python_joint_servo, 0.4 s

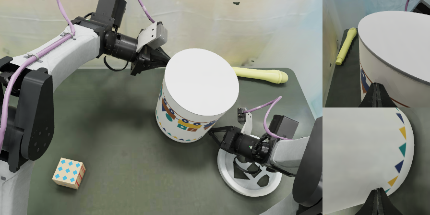R joints -28 99 28 8 -58 0, 307 -233 48, 61 63 -48, 8 -65 -75, 0. L joints -21 128 105 -29 66 49, 432 -95 200, -8 -94 -32, -100 9 1, 0. Camera -3 -3 713, 50 -11 -86, -5 -99 10
right.servo_j([-0.489, 1.726, 0.491, 0.133, -1.004, 0.001])
right.gripper.move(0.000)
left.servo_j([-0.359, 2.232, 1.831, -0.511, 1.150, 0.859])
left.gripper.move(0.000)

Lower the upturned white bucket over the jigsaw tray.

right.servo_j([-0.470, 1.724, 0.492, 0.151, -0.976, 0.042])
left.servo_j([-0.327, 2.299, 1.873, -0.547, 1.146, 0.921])
